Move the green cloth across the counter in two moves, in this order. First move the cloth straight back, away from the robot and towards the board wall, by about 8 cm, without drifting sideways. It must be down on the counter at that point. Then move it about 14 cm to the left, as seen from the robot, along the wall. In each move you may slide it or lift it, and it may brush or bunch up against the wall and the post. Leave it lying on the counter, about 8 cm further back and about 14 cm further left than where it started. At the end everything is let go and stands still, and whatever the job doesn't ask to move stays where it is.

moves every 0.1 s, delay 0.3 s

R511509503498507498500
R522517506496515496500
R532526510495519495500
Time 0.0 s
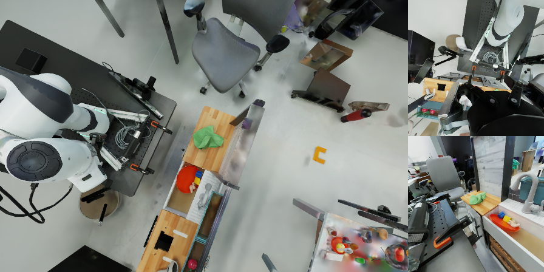C582 R406657252475597505523501597086e322578310

R537531513495519495500
R538533513495519495500
R528524510497514497500
R528524510497514497500
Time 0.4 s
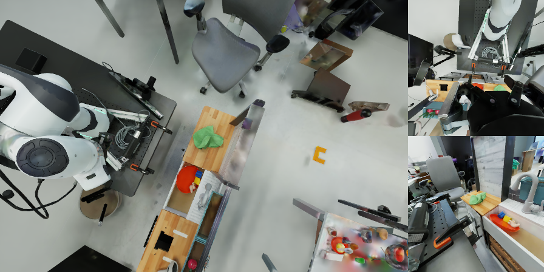C582 R412662254479598504534503594086e324577310

R531524510497515496500
R536528511496517495500
R528523509497514497500
R528524510497514497500
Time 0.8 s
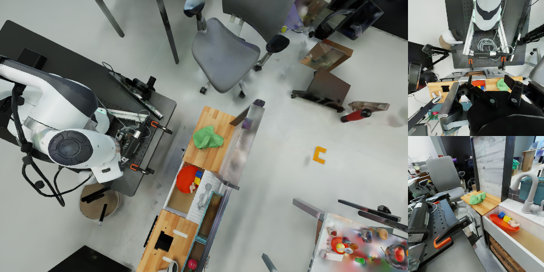C582 R421670257483599503547506588086e329575308

R530525510497515496500
R535528511496517495500
R527523509497513497500
R528525510497514497500
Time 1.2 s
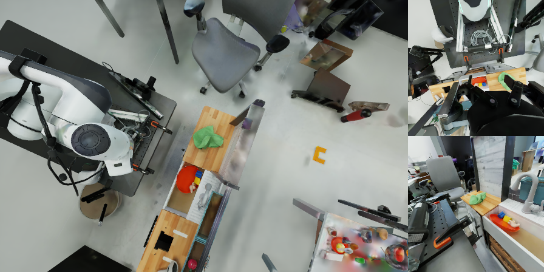C582 R429676260486599501557507582086e334573307

R530526510497515497500
R535530511497517496500
R527524509498513497500
R528526508498514497500
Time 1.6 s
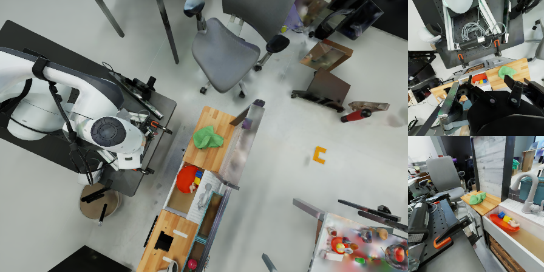C582 R439684263491600498569508572086e342572305

R531526508498515496500
R536528508497517495500
R529522506497513497500
R531524505497513497500
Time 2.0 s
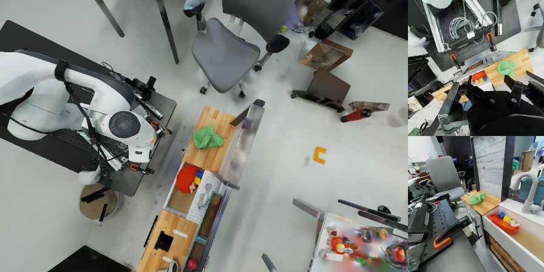C582 R447692266494600496578507562086e350571302

R534526504496514497500
R538529505495516496500
R531524504496513498500
R532526505497513498500
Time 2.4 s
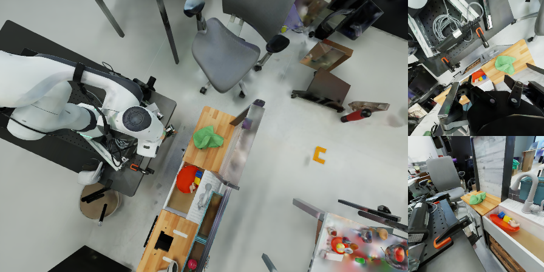C582 R455699270498600493586505551086e359571299

R535527505497514497500
R539531506496516496500
R532525505497513497500
R533528506497513497500
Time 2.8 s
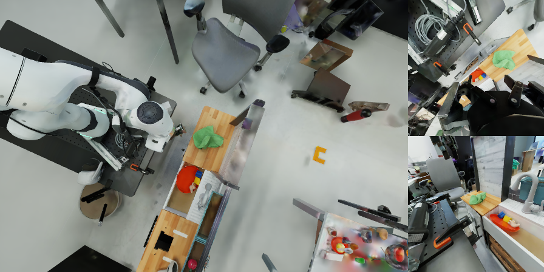C582 R463707272500599489592504539086e369572295

R535530506497514496500
R539533508496516495500
R532527508498513496500
R533530507498513497500
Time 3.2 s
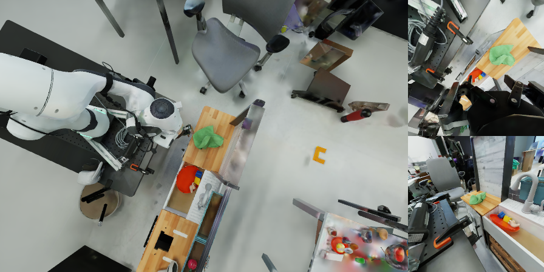C582 R471715274501599485596503526086e379575290

R534531505497514496500
R538535505495516495500
R531529504496512496500
R532532504496512496500
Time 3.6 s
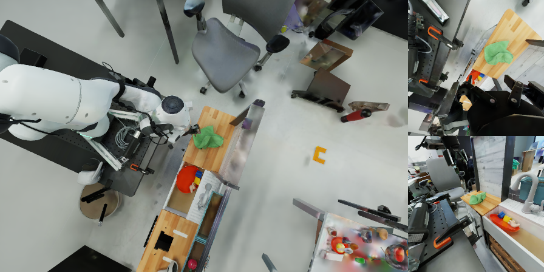C582 R478723277503598482599500513086e390580286

R533534502496514496500
R536537502495516495500
R530531502496512496500
R530534501496512496500
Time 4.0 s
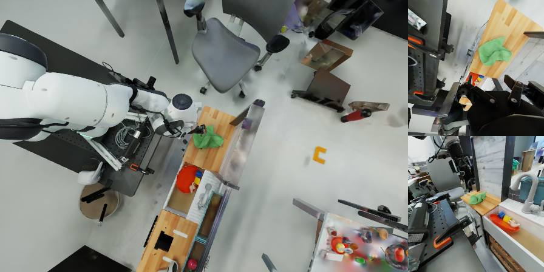C582 R486732279503597478600496500086e400587285

R529536498495513496500
R529536497495514495500
R526534497495512496500
R522530496496508497500
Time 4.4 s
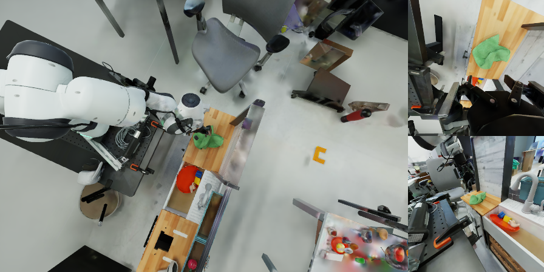C582 R492741280503597474599493487086e409594286

R519526495497504497500
R516521493498502498500
R513517493
R512513494
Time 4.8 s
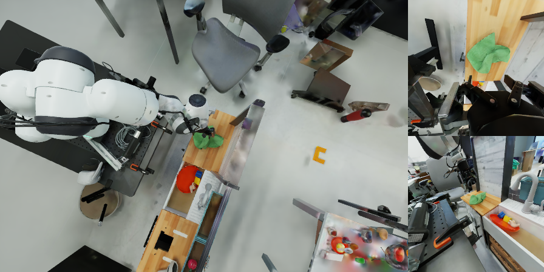C582 R497751280503596471597490477086e417602288

R511511495
R511510496
R510510497
R510510497
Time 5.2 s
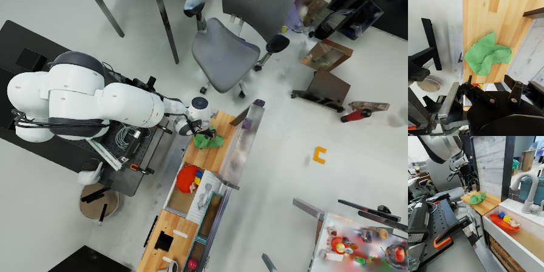C582 R499756279502596470596490476086e420607288

R509507497
R508505497
R507502497
R507500498
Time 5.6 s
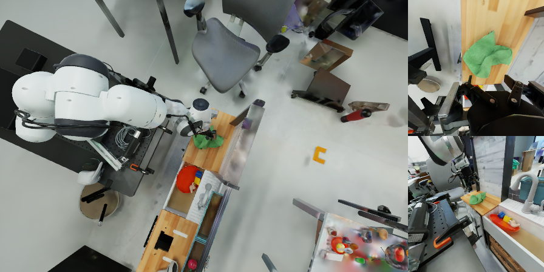C582 R500759278502596470596490475086e421609288

R507500498
R506500498
R505500499
R503501499
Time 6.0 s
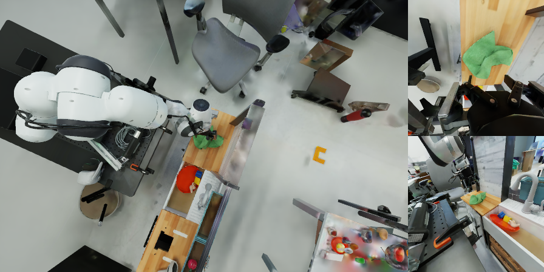C582 R500760278502596470596490475086e422610288

hold
hold
hold
hold
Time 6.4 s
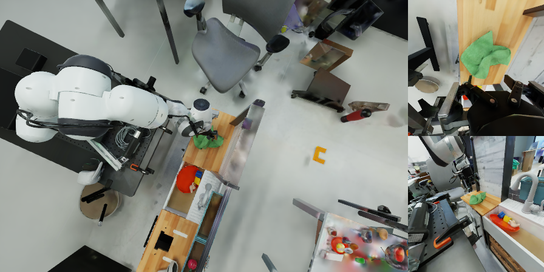C582 R501760278504595469596488476086e422610289

hold
R500512496
R501522493
R501526492
R502528492
R503526493
R504521494
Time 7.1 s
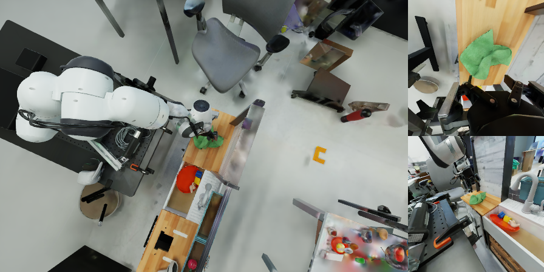C582 R501762276504595469596488476086e423612288

R504517496
R504513497
R503510498
R503509497
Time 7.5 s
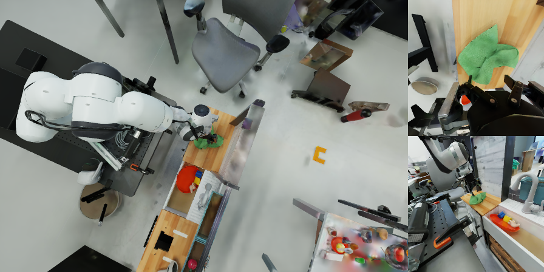C582 R501769274504595470596489476086e426617288

R502509497
R502509497
R502508498
R501505499500500500460
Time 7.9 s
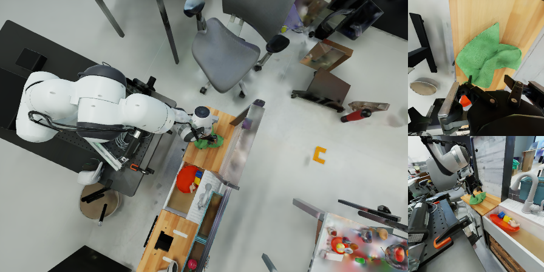C582 R502773273504595469596488476086e427621288

R501503500500500500460
R501501500500500500460
R501500500500500500460
R501500500500500500460
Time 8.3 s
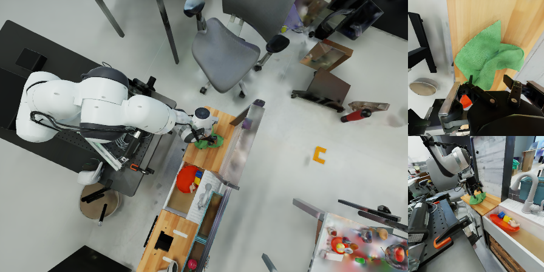C582 R502775273504595469596489476078e428622287

R500500500500500500460
R500500500500500500460
R500500500500500500460
R500500500500500500460
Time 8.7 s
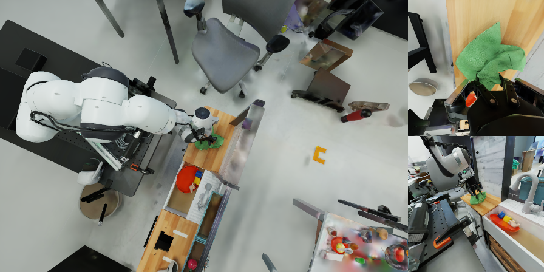C582 R502775273504595469596488476051e428623287

hold
hold
hold
hold
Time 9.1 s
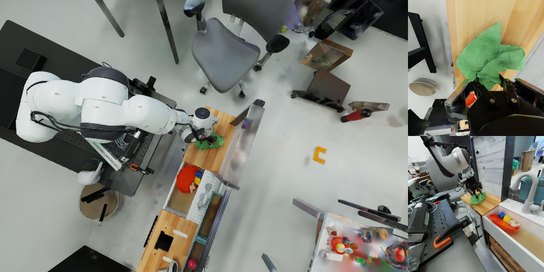C582 R502775273504595469596488476051e428623287

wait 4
R507500497501492501490
R514500494502484501490
R520500491503477501490
R522501489503474501490
R523502489504472501490
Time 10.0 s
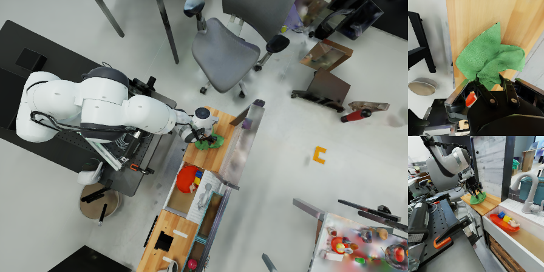C582 R503775272505595469597488479051e428623287

R524502491504472501490
R525502493503471501490
R526501494503471501490
R526501496502471500490
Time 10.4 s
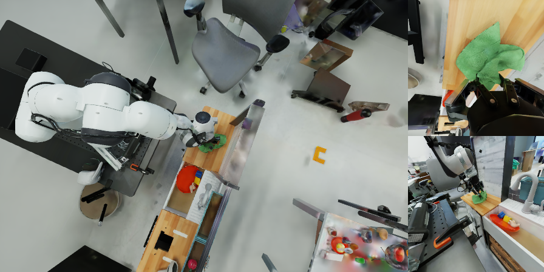C582 R509775269511595472599489503051e429625283

R526501496502472500490
R520501497501480499490
R518501498501481499490
R517501499501482499490
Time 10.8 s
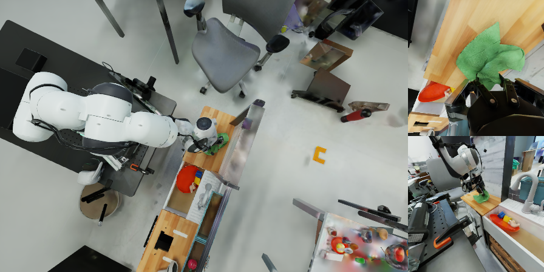C582 R516775267517596478595490530051e428628278

R517500500501482499490
R513500499501487499490
R512500498501488499490
R512499499501488499490
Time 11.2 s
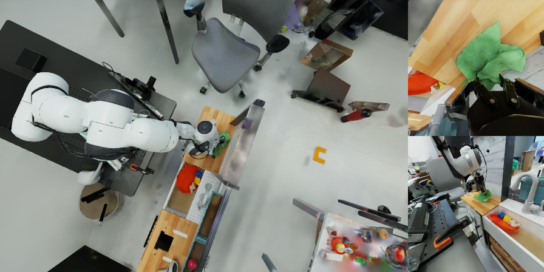C582 R520775266522596481588489547051e428631274

R513499499501487499490
R513499499501487499490
R512499498501488499490
R509499499501491499490
